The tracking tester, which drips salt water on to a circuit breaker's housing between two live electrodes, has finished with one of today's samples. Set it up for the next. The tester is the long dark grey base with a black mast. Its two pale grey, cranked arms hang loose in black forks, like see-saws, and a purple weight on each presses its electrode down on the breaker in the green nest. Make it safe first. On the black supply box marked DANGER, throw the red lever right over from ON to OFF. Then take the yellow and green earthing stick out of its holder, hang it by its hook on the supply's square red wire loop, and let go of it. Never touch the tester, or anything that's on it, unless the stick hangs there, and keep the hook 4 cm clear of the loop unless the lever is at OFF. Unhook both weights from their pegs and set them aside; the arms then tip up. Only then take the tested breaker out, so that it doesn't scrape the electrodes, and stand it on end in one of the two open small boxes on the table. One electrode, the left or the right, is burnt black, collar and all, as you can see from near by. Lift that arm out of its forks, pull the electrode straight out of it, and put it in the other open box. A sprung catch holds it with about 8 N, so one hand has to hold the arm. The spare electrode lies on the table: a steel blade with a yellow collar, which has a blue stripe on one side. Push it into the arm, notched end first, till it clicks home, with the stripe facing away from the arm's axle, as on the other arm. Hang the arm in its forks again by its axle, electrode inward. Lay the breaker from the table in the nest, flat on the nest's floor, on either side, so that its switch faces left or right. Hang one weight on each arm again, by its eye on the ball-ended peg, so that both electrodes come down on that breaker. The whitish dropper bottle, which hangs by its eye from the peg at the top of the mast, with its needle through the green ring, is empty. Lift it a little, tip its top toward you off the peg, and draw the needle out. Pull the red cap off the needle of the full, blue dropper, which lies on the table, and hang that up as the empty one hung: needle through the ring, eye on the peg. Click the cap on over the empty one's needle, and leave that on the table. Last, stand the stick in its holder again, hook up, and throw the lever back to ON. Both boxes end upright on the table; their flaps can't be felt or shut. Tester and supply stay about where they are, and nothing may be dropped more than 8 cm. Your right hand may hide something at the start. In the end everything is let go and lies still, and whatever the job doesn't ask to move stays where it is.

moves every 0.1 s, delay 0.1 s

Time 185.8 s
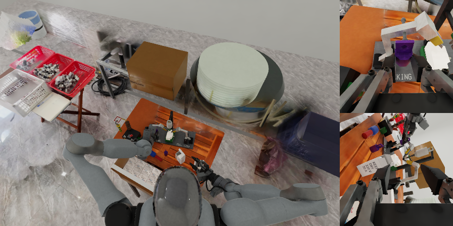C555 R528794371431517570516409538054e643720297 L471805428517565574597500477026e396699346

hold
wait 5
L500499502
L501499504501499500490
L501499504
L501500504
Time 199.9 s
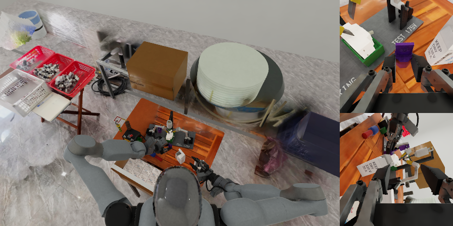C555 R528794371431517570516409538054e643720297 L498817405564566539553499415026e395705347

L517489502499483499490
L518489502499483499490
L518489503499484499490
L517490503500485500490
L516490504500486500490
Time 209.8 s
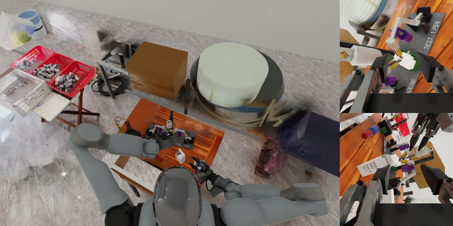C555 R528794371431517570516409538054e643720297 L499791411537569562509564424049e410678348

L499501499518535533500
L497501501518535532500
L497501502519535532500e544475497
L497500502520534532500e540481497
L497500502519534532500
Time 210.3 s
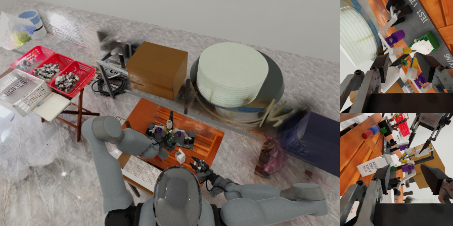C555 R528794371431517570516409538054e643720297 L500791410537569562435567465049e432661349

L498501501519535533500
L497500502520535533500e538490494
L490489510516520523500e506493493
L484478519512504512500
L488477519511498509500
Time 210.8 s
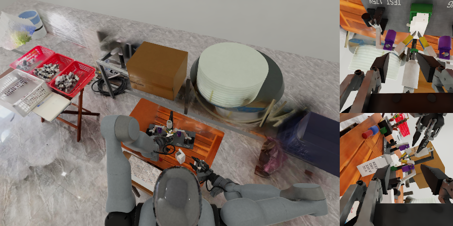C555 R528794371431517570516409538054e643720297 L497789413534567566406519529049e452654346

L493481517511496509500e498498498
L500484514510494508500e495503503
L502485515510493507500
L505492507506497503500
L504498502e497503503
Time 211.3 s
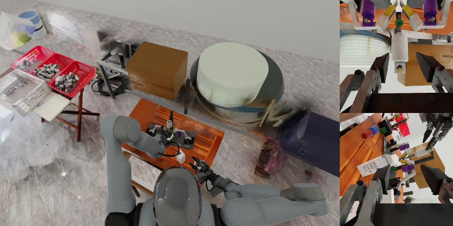C555 R528794371431517570516409538054e643720297 L493780421518558579402500522049e453653344

Le495502502
L501502499
L502502499
L501502499
hold
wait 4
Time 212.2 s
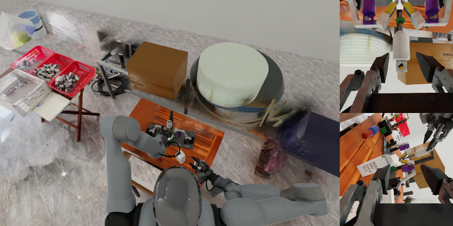C555 R528794371431517570516409538054e643720297 L494779421518557581402500522049e452654345

L502503503
L502505506
L502505507e484511509
L502504507e478513510
L501505507
L502504506
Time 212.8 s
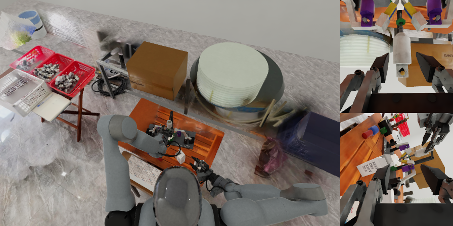C555 R528794371431517570516409538054e643720297 L495782424518557580402500522049e447658348

L501503506e481511507
L501502505e476514508
L500503504
L501502504
L500502505e482512505
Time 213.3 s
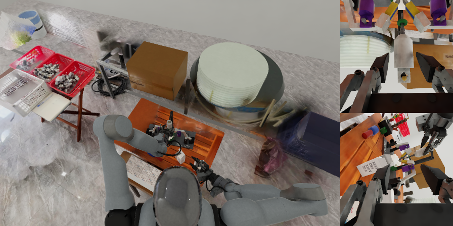C555 R528794371431517570516409538054e643720297 L496784426518557580402500522049e441662351

L501502506e476516506
L500503505
L501502505
L500502505e483514504
L500502504e477517504
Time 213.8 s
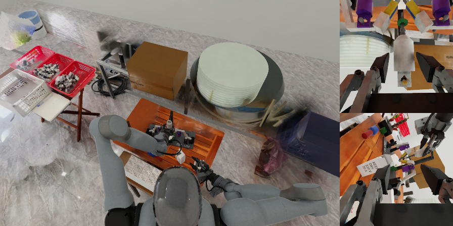C555 R528794371431517570516409538054e643720297 L496785428518557580403499522049e435667354

L499502504
L501501504
L500500503e489509502
Le489508501
L499500501500499500460
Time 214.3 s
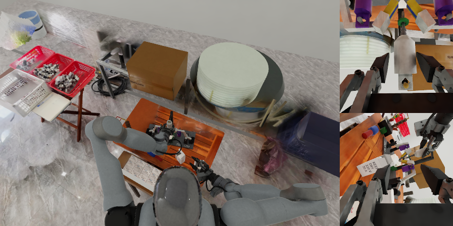C555 R528794371431517570516409538054e643720297 L497786429518557580402500522049e429673355

L500499501500500500460
L500499501500500500460
L500500501500500500467
L500500501500500500467
L500499501500500500467
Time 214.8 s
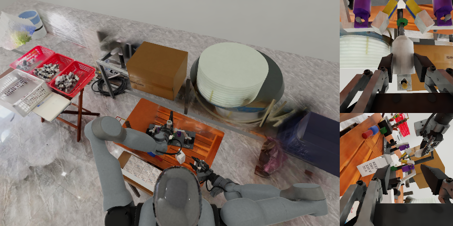C555 R528794371431517570516409538054e643720297 L496786429517557580402499522034e428674355

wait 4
L500498500
L500497500499500500490
L500498500e490504499
L500498501e491505500
L499500497505500499490
L499499495510500498490
L499502491512500497490e495524509
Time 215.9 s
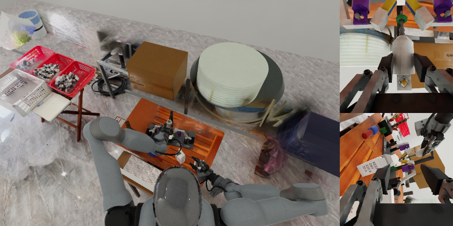C555 R528794371431517570516409538054e643720297 L496785429518553583402499522034e426676355

L498502491512500497490e492529510
L498499489512499496490
L498495488513500497490
L497491487510500497490e470537500
L496488487507499496490e474526496
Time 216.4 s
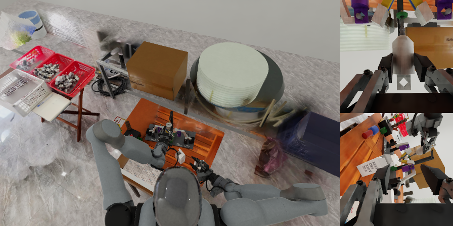C555 R528794371431517570516409538054e643720297 L496783425521532592403498522034e423689360

L502481481504501495490
L508482473500504495490
L511487478497505496490e473507488
L512494486494504497490e469514486
L512499489492503497490
